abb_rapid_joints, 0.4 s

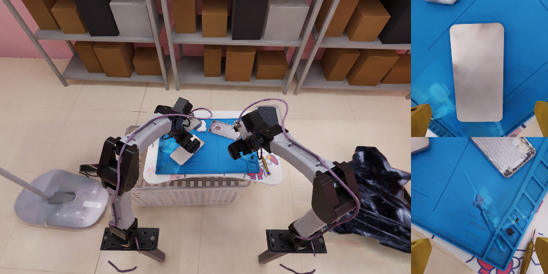R joints 28 92 69 -41 -1 -1, 336 -126 129, 38 22 -90, 50 -87 0, 94. L joints -26 112 90 -54 3 15, 378 117 98, 20 -16 -97, -66 -76 -1, 94. Camera -153 7 956, 54 2 -84, 2 -100 -2
T_ROB_R: MoveAbsJ [28.3,92.3,68.9,-40.8,-0.6,-1.4], vmax, fine, tool0;
T_ROB_R: g_MoveTo 93.7;
T_ROB_L: MoveAbsJ [-26.1,111.9,89.5,-53.6,3.1,14.7], vmax, fine, tool0;
T_ROB_L: g_MoveTo 93.7;

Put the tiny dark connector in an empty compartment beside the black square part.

T_ROB_R: g_MoveTo 94.4;
T_ROB_L: MoveAbsJ [-26.3,110.8,89.2,-54.6,3.5,14.4], vmax, fine, tool0;
T_ROB_L: g_MoveTo 94.4;
